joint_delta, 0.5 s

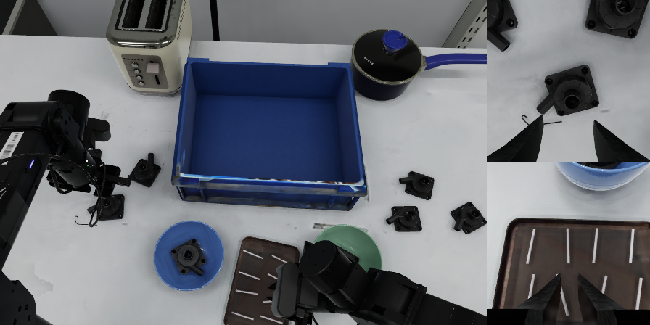R joints 57 71 41 -23 -12 -20, 141 -19 44, 9 62 -78, 99 -16 -1, 15. L joints 5 98 82 -72 -1 14, 316 323 87, 0 1 -100, -19 -98 -1, 38. Camera 41 32 776, 44 1 -90, 3 -100 0

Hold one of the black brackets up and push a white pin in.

R504529485548498494499 L500500499498500502499
